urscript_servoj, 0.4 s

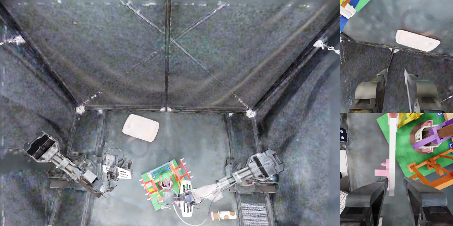R joints 24 2 7 -6 70 24, -144 -90 181, 1 20 -98, 100 0 1, 22. L joints -32 -17 38 57 85 -131, 34 184 232, 75 -36 -55, 23 93 -28, 30. Camera -197 -1 1249, 44 -2 -90, 2 -100 3
servoj([0.4184, 0.0436, 0.1199, -0.1024, 1.2148, 0.4255]) # right
rq_move(169) # right
servoj([-0.5613, -0.3012, 0.6559, 0.9896, 1.4905, -2.2893]) # left
rq_move(139) # left

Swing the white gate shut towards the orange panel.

servoj([0.3621, 0.0254, 0.1391, -0.0626, 1.1972, 0.2468]) # right
rq_move(170) # right
rq_move(136) # left
